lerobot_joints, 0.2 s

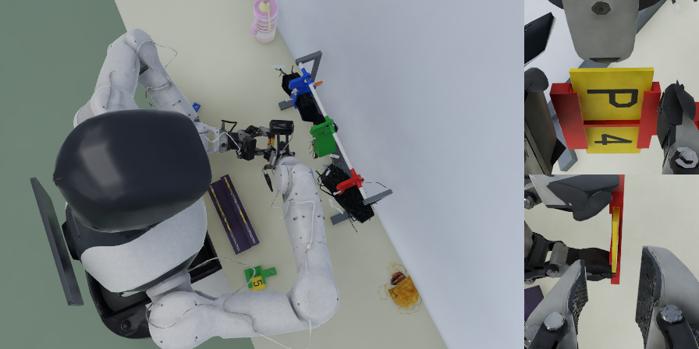R joints 6 -69 -18 -93 9 1 33, 393 113 197, 8 66 -75, 91 -35 -21, 30. L joints 42 -32 11 -117 79 53 -14, 392 148 163, 91 -36 -22, -41 -66 -62, 59. Camera 193 -221 1330, 11 23 -97, 92 -40 1
{"right_j1.pos": 6.3, "right_j2.pos": -69.5, "right_j3.pos": -18.5, "right_j4.pos": -93.2, "right_j5.pos": 9.2, "right_j6.pos": 1.4, "right_j7.pos": 32.9, "right_grip.pos": 25, "left_j1.pos": 42.1, "left_j2.pos": -31.6, "left_j3.pos": 10.6, "left_j4.pos": -116.8, "left_j5.pos": 78.7, "left_j6.pos": 52.9, "left_j7.pos": -13.5, "left_grip.pos": 49}

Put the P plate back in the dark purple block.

{"right_j1.pos": 5.6, "right_j2.pos": -70.3, "right_j3.pos": -18.7, "right_j4.pos": -92.4, "right_j5.pos": 9.0, "right_j6.pos": 1.6, "right_j7.pos": 32.5, "right_grip.pos": 25, "left_j1.pos": 42.5, "left_j2.pos": -31.6, "left_j3.pos": 10.2, "left_j4.pos": -116.5, "left_j5.pos": 79.1, "left_j6.pos": 53.2, "left_j7.pos": -13.6, "left_grip.pos": 16}
